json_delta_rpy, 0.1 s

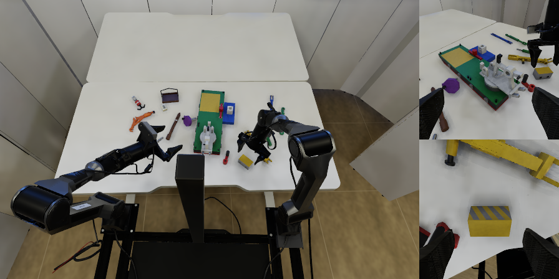R 253 -183 62, -19 17 -97, -65 -76 -1, 77. L 245 125 197, 63 -68 -37, -74 -68 0, 99. Camera -198 -17 968, 50 0 -87, 3 -100 2

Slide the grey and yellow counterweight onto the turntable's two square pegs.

{"right": {"position": {"x": -0.8, "y": 0.8, "z": -5.5}, "grip": 0.76}}
